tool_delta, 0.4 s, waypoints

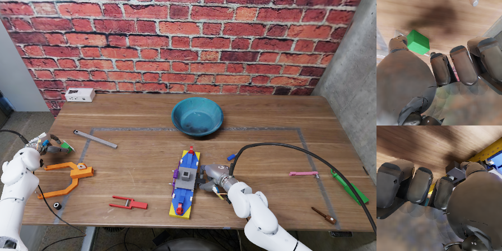R 53 858 448, -46 88 10, -18 2 -98, 19, tips -18 -142 245, -16 -170 246, -3 -137 150, 18 -140 143, 34 -151 127. L -571 853 614, 22 94 28, -79 0 61, 56, tips -51 134 240, -51 198 239, -19 146 142, 0 150 131, 19 159 122. Camera 890, 0 75 66, 100 0 0

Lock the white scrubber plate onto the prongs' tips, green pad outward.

R500500500500500500481t500500500i500501500m500500500 L499501516500500500502t500501500i500499500
